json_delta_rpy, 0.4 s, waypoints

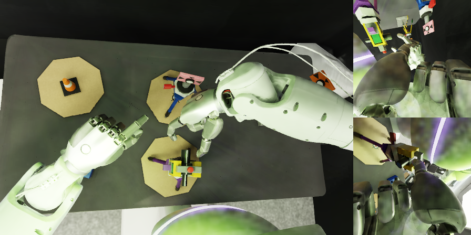R 340 11 255, -67 5 -74, -62 -61 51, 68, tips -59 -50 202, -58 -131 201, -29 -73 101, -9 -77 96, 11 -85 87. L 393 136 303, 45 -74 -50, 55 -21 81, 30, tips -45 77 196, -45 115 195, -23 80 98, -2 81 92, 15 86 84. Camera 324 163 857, 14 -20 -97, -11 -98 19

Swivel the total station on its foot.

{"right": {"position": {"x": 1.5, "y": -3.9, "z": -9.6}, "rotation": {"roll": -0.9, "pitch": 0.9, "yaw": -1.3}, "grip": 0.75, "thumb": {"thumb_x": 0.1, "thumb_y": -0.6, "thumb_z": 0.0}, "index": {"index_x": 0.4, "index_y": 0.9, "index_z": 0.0}}, "left": {"position": {"x": -0.2, "y": -0.3, "z": -0.4}, "rotation": {"roll": -0.1, "pitch": 0.1, "yaw": 0.0}, "grip": 0.33, "thumb": {"thumb_x": 0.2, "thumb_y": 0.6, "thumb_z": -0.2}, "index": {"index_x": 0.4, "index_y": -1.2, "index_z": -0.4}, "ring": {"ring_x": -0.1, "ring_y": 0.1, "ring_z": -0.1}}}
